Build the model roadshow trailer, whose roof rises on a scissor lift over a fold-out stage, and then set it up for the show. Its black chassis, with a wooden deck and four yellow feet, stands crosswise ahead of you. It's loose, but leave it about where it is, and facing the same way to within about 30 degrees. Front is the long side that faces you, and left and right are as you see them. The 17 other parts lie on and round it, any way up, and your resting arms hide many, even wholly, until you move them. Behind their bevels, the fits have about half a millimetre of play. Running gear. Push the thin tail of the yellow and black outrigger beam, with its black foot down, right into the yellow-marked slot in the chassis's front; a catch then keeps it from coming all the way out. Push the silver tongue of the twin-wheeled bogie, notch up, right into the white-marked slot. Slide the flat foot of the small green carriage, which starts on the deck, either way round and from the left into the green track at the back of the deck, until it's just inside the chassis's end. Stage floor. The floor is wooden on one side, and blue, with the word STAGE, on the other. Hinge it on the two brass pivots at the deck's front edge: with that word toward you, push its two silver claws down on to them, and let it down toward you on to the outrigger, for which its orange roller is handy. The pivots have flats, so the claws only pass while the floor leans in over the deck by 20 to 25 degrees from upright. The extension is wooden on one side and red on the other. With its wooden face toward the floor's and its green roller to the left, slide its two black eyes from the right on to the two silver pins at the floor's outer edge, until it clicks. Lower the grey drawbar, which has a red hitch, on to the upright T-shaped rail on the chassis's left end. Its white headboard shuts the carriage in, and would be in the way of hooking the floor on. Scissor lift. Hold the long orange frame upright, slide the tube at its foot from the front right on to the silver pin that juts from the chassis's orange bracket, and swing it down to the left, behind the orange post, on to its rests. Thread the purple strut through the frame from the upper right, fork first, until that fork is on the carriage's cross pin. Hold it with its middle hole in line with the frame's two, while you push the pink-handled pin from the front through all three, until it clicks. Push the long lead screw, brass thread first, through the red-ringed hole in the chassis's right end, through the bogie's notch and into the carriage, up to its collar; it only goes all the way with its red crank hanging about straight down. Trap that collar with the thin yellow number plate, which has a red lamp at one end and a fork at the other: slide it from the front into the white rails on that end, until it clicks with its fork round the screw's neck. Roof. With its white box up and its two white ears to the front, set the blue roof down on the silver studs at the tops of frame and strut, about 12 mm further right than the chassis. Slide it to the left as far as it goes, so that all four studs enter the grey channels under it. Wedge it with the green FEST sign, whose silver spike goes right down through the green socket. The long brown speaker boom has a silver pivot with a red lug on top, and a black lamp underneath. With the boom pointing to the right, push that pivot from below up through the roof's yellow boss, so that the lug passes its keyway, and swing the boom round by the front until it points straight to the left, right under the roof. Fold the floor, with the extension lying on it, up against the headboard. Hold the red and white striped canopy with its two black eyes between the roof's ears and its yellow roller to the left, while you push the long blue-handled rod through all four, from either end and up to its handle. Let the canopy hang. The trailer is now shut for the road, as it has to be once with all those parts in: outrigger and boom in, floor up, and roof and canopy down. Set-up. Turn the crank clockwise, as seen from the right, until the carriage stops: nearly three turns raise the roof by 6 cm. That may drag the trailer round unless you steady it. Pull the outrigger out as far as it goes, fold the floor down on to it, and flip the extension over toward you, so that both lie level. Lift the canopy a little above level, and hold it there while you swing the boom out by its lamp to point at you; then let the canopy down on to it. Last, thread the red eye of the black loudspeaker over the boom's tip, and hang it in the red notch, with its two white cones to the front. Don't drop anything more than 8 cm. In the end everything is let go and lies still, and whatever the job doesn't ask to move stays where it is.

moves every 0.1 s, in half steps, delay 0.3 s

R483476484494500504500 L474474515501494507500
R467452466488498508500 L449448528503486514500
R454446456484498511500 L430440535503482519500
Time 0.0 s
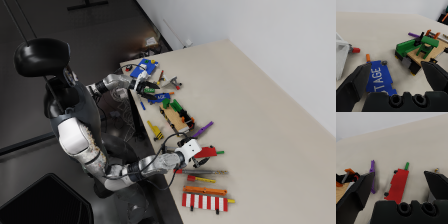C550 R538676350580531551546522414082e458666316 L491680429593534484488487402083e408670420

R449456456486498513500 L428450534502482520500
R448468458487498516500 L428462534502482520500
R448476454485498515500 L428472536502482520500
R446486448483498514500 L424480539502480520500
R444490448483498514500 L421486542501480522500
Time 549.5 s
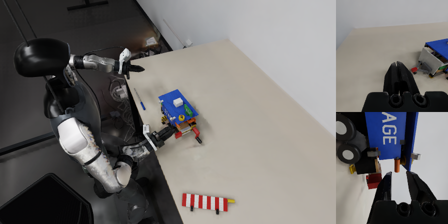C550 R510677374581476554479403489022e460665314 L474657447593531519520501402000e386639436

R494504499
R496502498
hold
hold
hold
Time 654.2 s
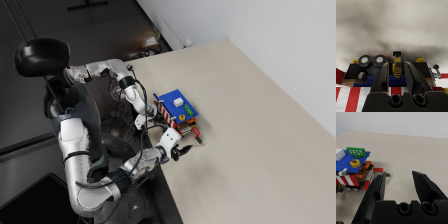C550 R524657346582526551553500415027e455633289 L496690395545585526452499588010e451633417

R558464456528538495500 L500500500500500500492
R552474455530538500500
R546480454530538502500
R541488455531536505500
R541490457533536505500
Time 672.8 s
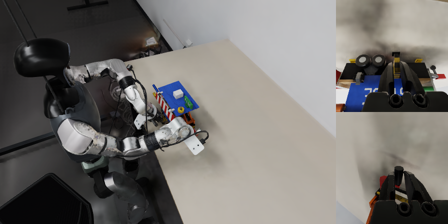C550 R530688365541589521423546456013e469660340 L495690396544586526452498588009e451633418

R539462521524500454490
R546472524524500454490
R546482524522500459490
R537502520516500472490
R527522514509502484490
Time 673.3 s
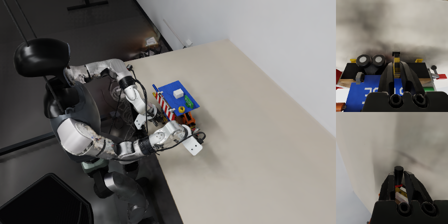C550 R536682368563570533439571464013e466664338 L496690395545585525452500587009e451633418

R518536508502502494490
R510542502
R503540499497500507490
R495542496493500510490
R492544492492500514490
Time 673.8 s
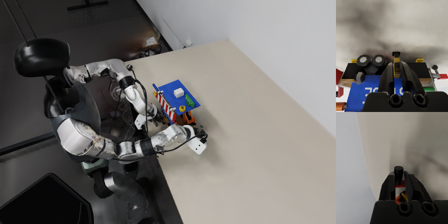C550 R543683371572558538450581470013e466664338 L496690395545585525452499588009e451633418

R491546492491500516490
R489546491491500516490
R485550489490502518490
R483552488489502519490
R482552486489500521490
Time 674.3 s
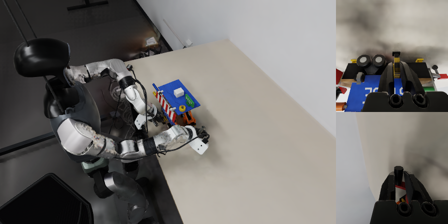C550 R544685372571559537449580470013e468662339 L496690395545585525452499588009e451633418

R480548487489500519490
R480546487490500518490
R480542487491500516490
R480542487491500516490
R480542487491500516490
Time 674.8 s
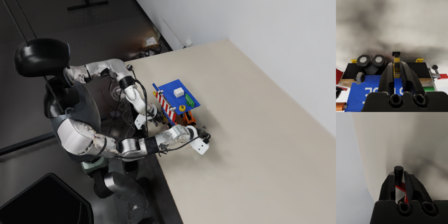C550 R545687372570562536447579469013e469661339 L496690395545585526452499588009e451633418

R480542487491500516490
R480542487491500516490
R480540487492500514490
R480540487492500514490
R480540487492500514490
R480540487494500515490
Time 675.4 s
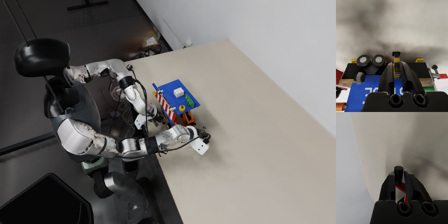C550 R544687372569562536446578469013e469661339 L496690395545585526452499588009e451633418

R480540487494500515490
R480540487494500515490
R480540487494500515490
R480540487492500514490
R480540487494500515490
R480540487494500515490
R500500500500500500490
hold
R498504499
R498504499
R498506499499500502514
R498506499499500502514
R498504499499500502511
R503496499
R503496499
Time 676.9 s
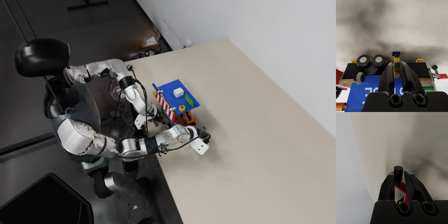C550 R544688372568564536445577467024e469661339 L496690395545585526452499588009e451633418

R503496499
R503496499
R503496499
R503496499
R490484493 L488500493
R476474485 L474500484
R466466483 L463500480
R465466485 L462500481
R479470493 L475500487
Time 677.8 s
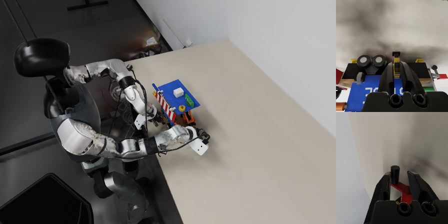C550 R542687371569564535445577467026e467662339 L494690394545586526452499588009e451633418

R492482499 L477500488500502500492
R497494503 L477500488
R497500503 L475500487
R498498504 L479500489e504490495
L482500490500502500492e505486493
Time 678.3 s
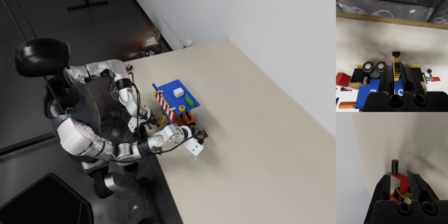C550 R538682368569564535445577467026e464666337 L487690391545586525452499588009e450634418

L481502489
L484502491
L483502488
L485500489
L486500492
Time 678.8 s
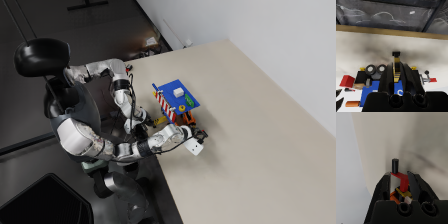C550 R538682369569564535445577467026e464666337 L484690389545586525453499588009e451633417

L493500495e504488495
L495502496e504488495
L495502496
L495502496
L495502496
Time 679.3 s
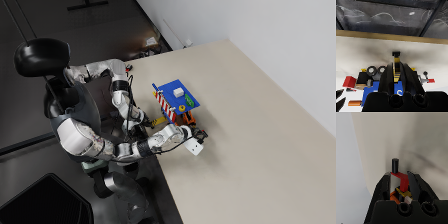C550 R538682369569564535445577467026e463666337 L482690389545585526453499588009e451632416

L495502496
L497502497
L497502497
L496502498
hold
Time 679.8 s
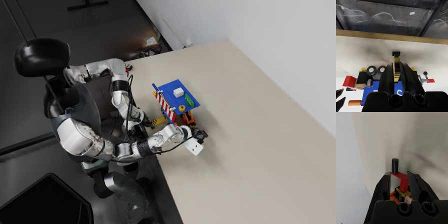C550 R538682369569564535445577467026e463666337 L483690388546585525452499588009e452632416

L498500499500502500514
L499500497500502500514
L499500497500502500511
L505500504
L506500507
L504498506
L503498503
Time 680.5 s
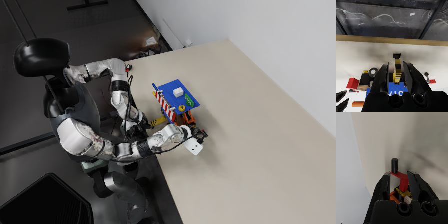C550 R538682369569564535445577467026e463666337 L481690387545586524455499589022e452632416

L494486498
L488472493
L481460488
L480458487
L484472491e503468493
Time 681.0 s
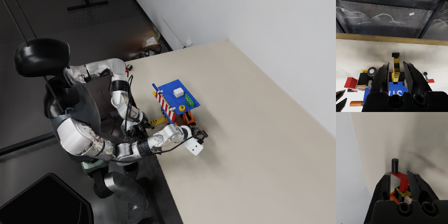C550 R538682369569564535445577467026e463666337 L481688388545585526453498588022e452630416

L492488494e503476493
L494500498
L494504499
L496502498
hold
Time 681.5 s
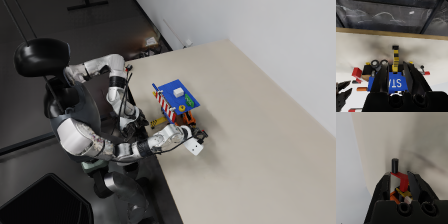C550 R538682369569564535445577467026e463666337 L479683387546585525453499588022e452626415

hold
hold
R510490487490500489500 L496500483483496504500
R520480474478500475500 L493500466469490506500
R527470464469502467500 L490498452459486509500
R527468464465502465500 L492494448457486508500
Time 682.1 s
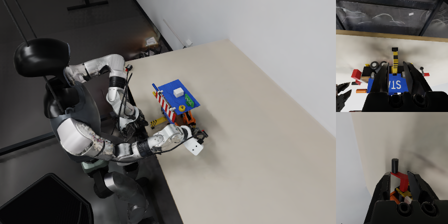C550 R538682368569564535446577467026e464666337 L478683386545586524453500588022e452627416

R527466464466500463500 L497490453456484507500e493512512
R525462463466500463500 L501484457456482505500e492512514
R521460468468498464500 L504478460456480505500
R518456473468496464500 L508474462456480505500
R515456476468494464500 L514468467457478503500
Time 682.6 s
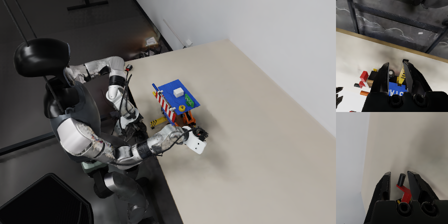C550 R544675361583551522465579449026e464665333 L476683377537593501442523579022e450631418

R512454477468494464500 L515464470458478501500
R509454480468494464500 L520460478459476500500
R505452483467492466500 L523456482457474499500
R502454486465492465500 L523454486458474497500
R499454487464490467500 L524450489460474498500
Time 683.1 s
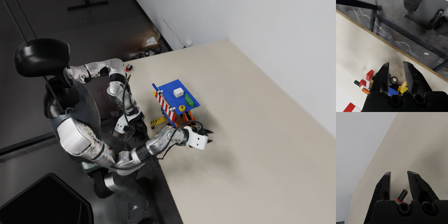C550 R547664356594530517490569429026e465664327 L478677370536590476429543555022e448636422

R497458492466490468500 L528448497460474496500
R494458493466488468500 L529448499460472496500
R491464496465488470500 L530446506460472496500
R488464497464488472500 L530444511462472497500
R487466499464488472500 L531444520463470495500
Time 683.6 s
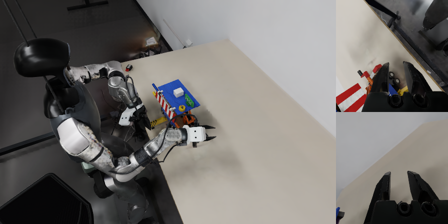C550 R547656356597514520510552415026e465663321 L483670369542582461421554528022e444640425

R485468500464486473500 L529444523463470495500
R483474499463486475500 L528446532463468495500
R482476501463486475500 L526444535464468493500
R480482502462488477500 L526444542466468494500
R480484502460488476500 L524446545466468494500
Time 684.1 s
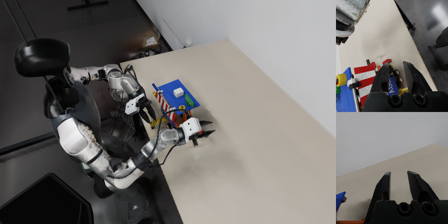C550 R543649358595501531530521407026e465660314 L489659373554568451419558491022e440645427

R477488503459488478500 L521448553467466495500
R477490503461486479500 L518450558468466493500
R475496502460486481500 L514452563468466493500
R476498500460488483500 L513456566468466493500
R476502500460488483500 L508458571470464494500
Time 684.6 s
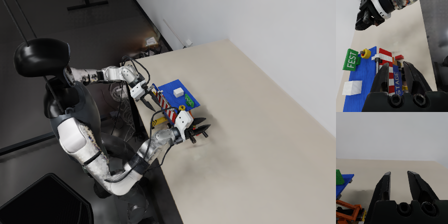C550 R538647361590498543542492410026e465656308 L493650382567555451426554461022e437649428

R477504499460490483500 L505462574470464494500
R476510496457490484500 L499468578470464494500
R476510496457490484500 L494472580470464494500e474512510
R476514494456490485500 L489476580473464493500e472512510
R476516494458490486500 L485482581474464495500
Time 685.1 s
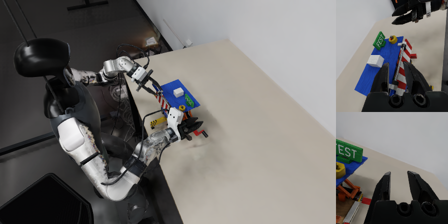C550 R531649363584503554550460423026e465651302 L495643397581542459442544431022e432653429

R475518492458492486500 L482488582474464495500
R476518490458492486500 L479494584474464495500
R487510490470496489500 L484498556485476495500
R490510489472496488500 L482504556486476496500
R487512490469496486500 L479512563484472497500
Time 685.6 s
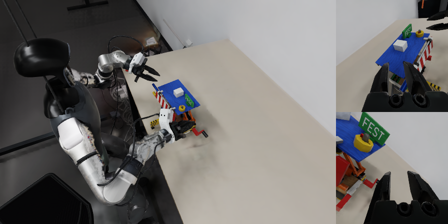C550 R524654365579515560553435446026e464645298 L492640415591533476466528410022e427656429

R491504490473496486500 L480512557486476498500
R491506492473496486500 L478514556487476499500
R491510492471494485500 L474522561487472499500
R491508492473496486500 L474522554487474499500
R492508494474496484500 L470526555489474500500
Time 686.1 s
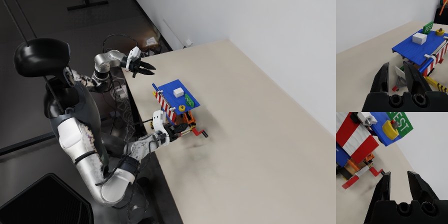C550 R519659364576523561553423463026e464641297 L488643427595529489483517403022e421661428

R492510494472494484500 L467532556490474502500e459518493
R492512494473494482500 L465536557490474502500e458518491
R490514498473492482500 L464534548490478502500
R490514502475492483500 L461538551490476502500
R491512505477490482500 L461542549492476503500
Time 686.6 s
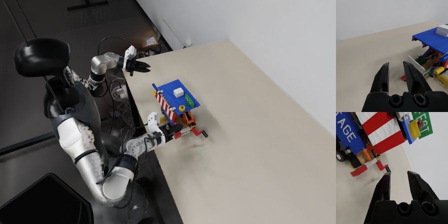C550 R514664365573531560548413486026e465639297 L480651441595531508507505400022e414666424

R497508501484494487500 L474528535495484502500
R492512508483492484500 L488512519500492500500
R489514515484488482500 L497502503
R487518516483486479500
R495510507487492484500 L500502496
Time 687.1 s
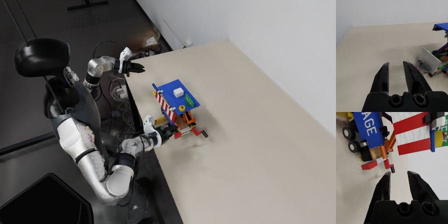C550 R511668367571534561543409501026e467639298 L474657449593533518520499402022e409669422

R506506507490496487500 L500502496
R513504510494498489500 L500502496
R515502511496498489500 L500502496
R517502507495498491500
R517500507495498491500 Le491496507
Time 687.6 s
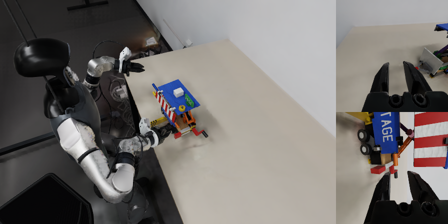C550 R507673371568535565535407513026e469641301 L474657449593533519520499402022e409669422

R516500509498498490500 Le491496507
R515500511498498490500 L502500496
R513496506500500491500
R513490501499502493500
R512488497501502494500
